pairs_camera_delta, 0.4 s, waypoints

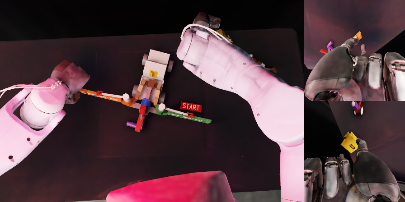R 218 -226 911, 76 -10 64, 28 94 -19, 71, tips -62 -48 201, -59 -133 203, -28 -75 101, -8 -76 93, 11 -84 84. L -230 -43 838, -20 13 97, 23 -96 18, 16, tips -45 82 193, -44 106 191, -28 79 97, -7 80 91, 12 87 82. Camera 946, 0 -20 -98

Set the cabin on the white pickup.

R: position x=+18 y=+2 z=+36 rotation rx=+0.0 ry=+0.6 rz=+0.4 grip=+3 thumb thumb_x=+0 thumb_y=+0 thumb_z=+0 index index_x=+0 index_y=+0 index_z=+0 | L: position x=+0 y=+0 z=+0 rotation rx=-0.1 ry=+0.0 rz=+0.0 grip=+2 thumb thumb_x=+0 thumb_y=+1 thumb_z=+0 index index_x=+0 index_y=-1 index_z=+0 middle middle_x=+0 middle_y=+0 middle_z=+0 ring ring_x=+0 ring_y=+0 ring_z=+0
